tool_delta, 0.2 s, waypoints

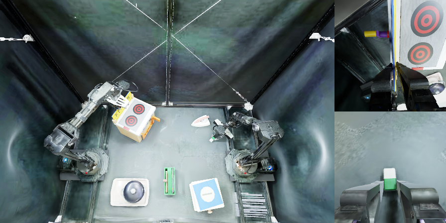R 329 1211 399, -51 77 -38, -60 -1 80, 20. L -273 983 501, 1 100 2, 89 0 -45, 4. Camera 1231, 1 90 44, 100 -1 0

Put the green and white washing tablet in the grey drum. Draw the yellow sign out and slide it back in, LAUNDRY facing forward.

R499492508503502504480 L499500503500499500496
